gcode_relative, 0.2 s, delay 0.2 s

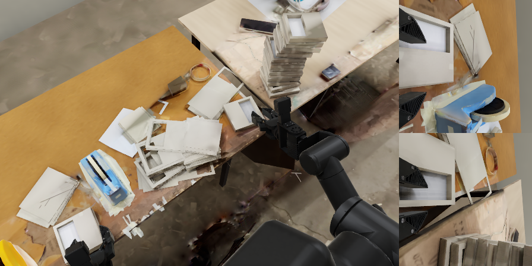R 467 -472 6, 80 -24 -55, -28 -96 0, 37. L 454 238 28, 83 -10 -56, -12 -99 0, 75. Camera 127 78 948, 38 -29 -88, -61 -79 0

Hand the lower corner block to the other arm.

T1 G91 G1 X0.2 Y0.4 Z0.1 A0.0 B0.1 C-0.2 S0.0
T2 G91 G1 X-0.4 Y0.1 Z-0.2 A0.0 B0.0 C0.0 S84.3
